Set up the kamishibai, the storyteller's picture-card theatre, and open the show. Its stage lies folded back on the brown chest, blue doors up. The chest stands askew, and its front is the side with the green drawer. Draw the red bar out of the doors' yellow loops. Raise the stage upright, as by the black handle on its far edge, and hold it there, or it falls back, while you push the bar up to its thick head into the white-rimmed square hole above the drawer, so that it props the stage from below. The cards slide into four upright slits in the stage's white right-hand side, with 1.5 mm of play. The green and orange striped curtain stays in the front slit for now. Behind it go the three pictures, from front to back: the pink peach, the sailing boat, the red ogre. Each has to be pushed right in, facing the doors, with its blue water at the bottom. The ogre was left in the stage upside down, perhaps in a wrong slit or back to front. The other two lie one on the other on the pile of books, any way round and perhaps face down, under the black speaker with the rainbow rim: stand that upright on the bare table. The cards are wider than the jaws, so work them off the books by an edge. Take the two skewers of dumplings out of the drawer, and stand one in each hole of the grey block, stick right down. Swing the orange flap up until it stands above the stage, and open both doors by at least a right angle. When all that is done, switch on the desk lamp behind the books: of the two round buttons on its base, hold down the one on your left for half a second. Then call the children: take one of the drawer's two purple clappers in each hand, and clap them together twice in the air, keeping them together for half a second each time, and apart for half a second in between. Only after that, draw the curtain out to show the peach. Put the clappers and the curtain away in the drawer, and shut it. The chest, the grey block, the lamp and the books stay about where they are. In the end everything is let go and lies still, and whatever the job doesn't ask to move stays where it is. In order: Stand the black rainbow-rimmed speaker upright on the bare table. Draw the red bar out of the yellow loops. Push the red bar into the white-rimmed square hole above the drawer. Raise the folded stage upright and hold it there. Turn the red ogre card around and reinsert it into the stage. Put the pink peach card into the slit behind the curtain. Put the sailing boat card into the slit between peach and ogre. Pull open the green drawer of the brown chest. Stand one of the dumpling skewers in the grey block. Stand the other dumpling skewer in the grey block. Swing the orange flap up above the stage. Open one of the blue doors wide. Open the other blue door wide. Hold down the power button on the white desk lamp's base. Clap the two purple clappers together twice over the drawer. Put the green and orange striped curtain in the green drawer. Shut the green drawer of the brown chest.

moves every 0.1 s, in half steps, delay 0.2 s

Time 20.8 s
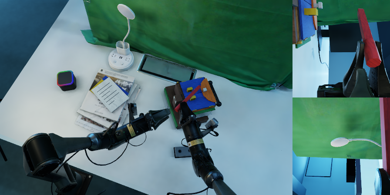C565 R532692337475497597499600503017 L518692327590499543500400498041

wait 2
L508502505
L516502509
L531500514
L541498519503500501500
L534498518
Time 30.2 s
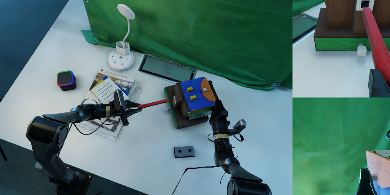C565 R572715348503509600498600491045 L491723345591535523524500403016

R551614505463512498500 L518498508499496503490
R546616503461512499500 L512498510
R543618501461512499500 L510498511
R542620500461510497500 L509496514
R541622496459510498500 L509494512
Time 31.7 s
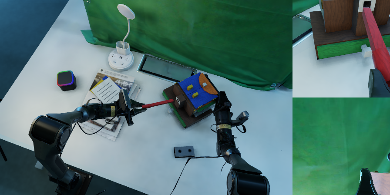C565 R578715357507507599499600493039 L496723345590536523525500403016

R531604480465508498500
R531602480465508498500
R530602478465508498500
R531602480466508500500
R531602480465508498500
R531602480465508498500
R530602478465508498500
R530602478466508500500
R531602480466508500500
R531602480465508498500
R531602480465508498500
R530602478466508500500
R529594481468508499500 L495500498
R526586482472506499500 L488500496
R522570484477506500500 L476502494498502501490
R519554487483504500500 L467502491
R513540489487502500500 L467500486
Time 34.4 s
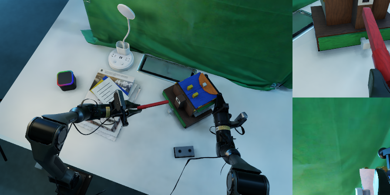C565 R576718356505510599498599490019 L491724344590537522524499403017

R552500449499508498500
R545498467499506498500
R540490481
R540502500497494497528
R545518512490484497528
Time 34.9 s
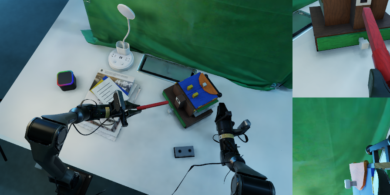C565 R579721348503514599498599486019 L491723344591536522524499403017

R547528519486480497515
R547538517483482495500
R543536514483486495500
R541524507489494498500
R539514501493500498500
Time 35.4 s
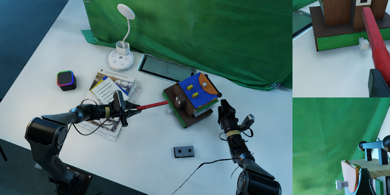C565 R581724351488520597502598480046 L491723344591536522524499403017

R538510499495504498500
R536508504497506497500
R532508507499508498500
R531506508499508498500
R527504509499508498500
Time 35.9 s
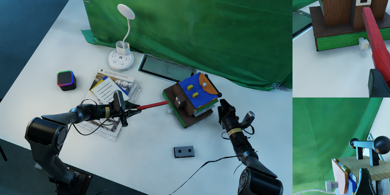C565 R581727353483524596503597476046 L491723344591536522524499403017

R526502512501508497500
R524502513501508497500
R529502509501510497500
R533500503501510497500
R537500502501510497500
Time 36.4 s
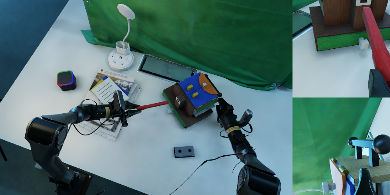C565 R579728355482524595504597476046 L491723344591537522524499403017

R538500499499510498500
R538498499501510497500
R538498499501510497500
R532498501501508497500
R525500499499506498500
R515500499
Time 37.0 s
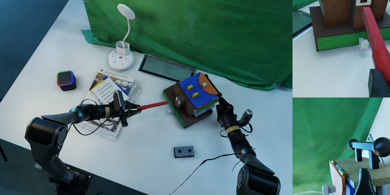C565 R581728355484524596504597476046 L491723344591536522524499403017

R504500499
hold
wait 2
R497500510
R497502516
R494504532
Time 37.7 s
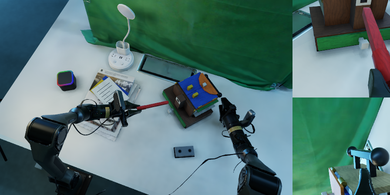C565 R584728355486525596504597476046 L491723344591536522524499403017

R492510537
R490510531
R491510527498500505500
R492510524
R494508524
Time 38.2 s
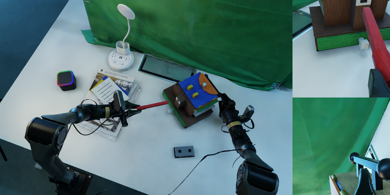C565 R584729361486524596505597476046 L491723344591537522524499403017

R492508520
R492508518
R492508518
R492508518
R492506513
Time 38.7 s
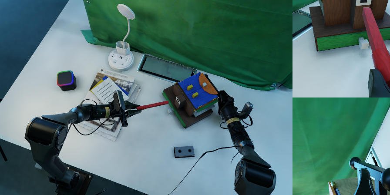C565 R583730365487525596505597476046 L491723344591536522524499403017

R493504509
R493504505
R494504502499500504471
R494504502499500504471
R494504502499500504484
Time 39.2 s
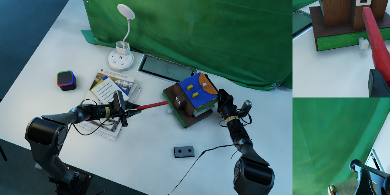C565 R583730367487525596504597476040 L491723344591536522524499403017

R494496502501500502494
R494496502501500502494
R494496502501500502494
R494496502501500502504
R494496502
R494496502
R494496502
R494496502
R494496502
R494496502
R494496502
R494496502
R494496502
R493496498
R492496496501502502500
R491496488501508502500
R491498482501512502500
R491498474501514502500
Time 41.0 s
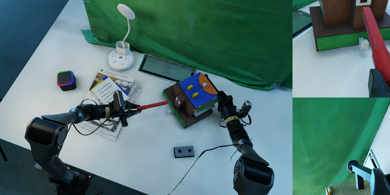C565 R583731367488525596503597475024 L491723344591536522524499403017

R489498470501514502500
R488498466501514502500
R488500466501514502500
R486500467501514502500
R487500471501512502500
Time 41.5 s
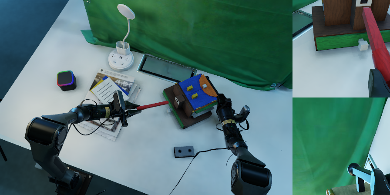C565 R583731363498525597500597475024 L491723344591536522524499403017

R487500475501508502500
R487500475501508502500
R487500475501508502500
R487500475500506500500
R488500479498504501500
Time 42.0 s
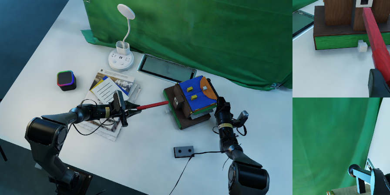C565 R583731359507525597497597475024 L491723344591536522524499403017

R489500481498502501500
R488500485
R489500487
R490500489
R490500491
